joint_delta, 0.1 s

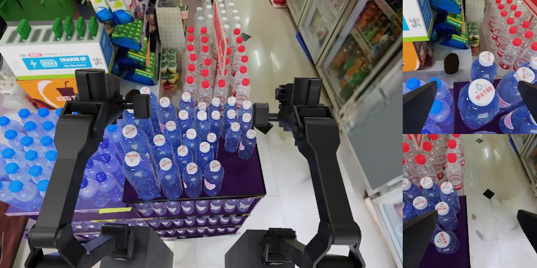R joints 0 71 74 -45 1 -1, 354 -232 275, 74 -2 -67, 0 -100 2, 86. L joints -1 68 76 -44 0 -1, 352 223 311, 81 -1 -58, -1 -100 1, 86. Camera -85 -7 830, 53 1 -85, 3 -100 1

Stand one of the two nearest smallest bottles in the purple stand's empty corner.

R503508502492494487500
